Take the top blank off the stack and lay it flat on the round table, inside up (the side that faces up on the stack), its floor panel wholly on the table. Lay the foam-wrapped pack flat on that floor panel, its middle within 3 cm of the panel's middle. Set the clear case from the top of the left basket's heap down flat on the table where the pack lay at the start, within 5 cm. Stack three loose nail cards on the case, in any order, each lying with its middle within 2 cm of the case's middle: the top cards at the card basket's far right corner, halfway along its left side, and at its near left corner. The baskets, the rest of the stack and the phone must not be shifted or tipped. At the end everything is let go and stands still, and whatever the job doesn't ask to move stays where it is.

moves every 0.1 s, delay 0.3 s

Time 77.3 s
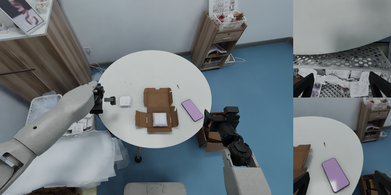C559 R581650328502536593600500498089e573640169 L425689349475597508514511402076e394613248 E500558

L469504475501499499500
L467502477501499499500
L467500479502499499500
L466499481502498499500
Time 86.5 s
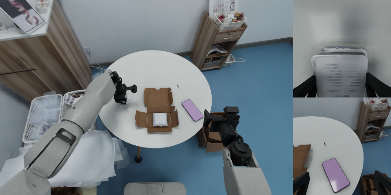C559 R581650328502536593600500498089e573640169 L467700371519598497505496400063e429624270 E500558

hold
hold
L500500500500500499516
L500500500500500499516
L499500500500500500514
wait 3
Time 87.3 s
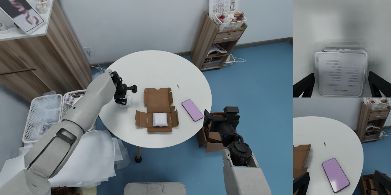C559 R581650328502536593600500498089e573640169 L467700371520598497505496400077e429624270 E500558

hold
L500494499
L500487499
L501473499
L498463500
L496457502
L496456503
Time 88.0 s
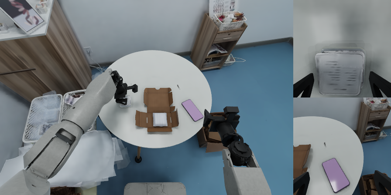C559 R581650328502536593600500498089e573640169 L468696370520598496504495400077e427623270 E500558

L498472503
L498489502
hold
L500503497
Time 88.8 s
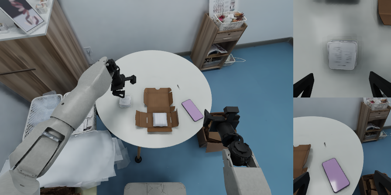C559 R581650328502536593600500498089e573640169 L467680371520598498504497400077e422620270 E500558

hold
hold
hold
hold
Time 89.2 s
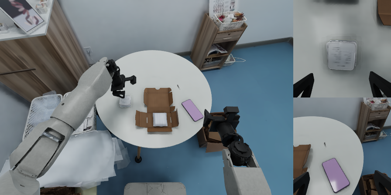C559 R581650328502536593600500498089e573640169 L467680371520598497505496400077e422620270 E500558

hold
hold
hold
hold
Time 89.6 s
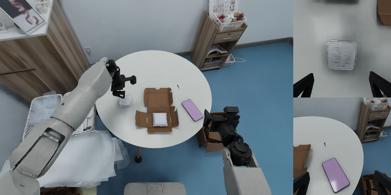C559 R581650328502536593600500498089e573640169 L467680371520598497505496400077e422620270 E500558

hold
hold
hold
hold
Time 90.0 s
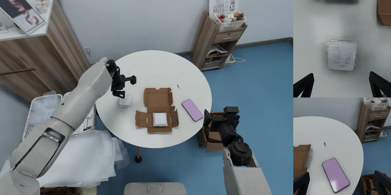C559 R581650328502536593600500498089e573640169 L467680371520598497505496400077e422620270 E500558

done
